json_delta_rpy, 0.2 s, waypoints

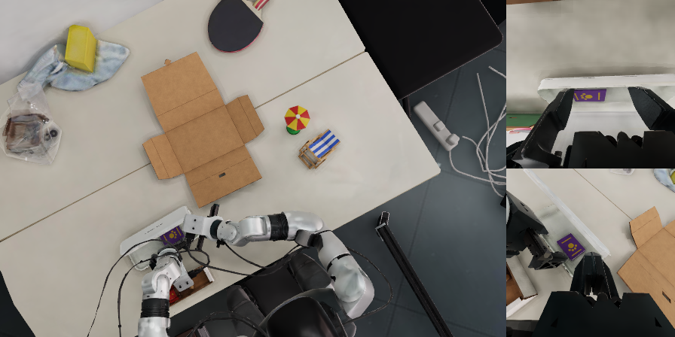R 337 121 80, 53 57 -63, 74 -67 1, 0. L 306 204 27, 32 0 -95, 1 100 0, 78. Camera 223 -8 1354, 12 -7 -99, -50 -87 0

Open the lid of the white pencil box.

{"right": {"position": {"x": 13.4, "y": -0.8, "z": 8.0}, "rotation": {"roll": 0.3, "pitch": 0.3, "yaw": -0.3}}, "left": {"position": {"x": -1.7, "y": 1.0, "z": 0.0}, "rotation": {"roll": 0.3, "pitch": 0.3, "yaw": 0.2}, "grip": 0.93}}
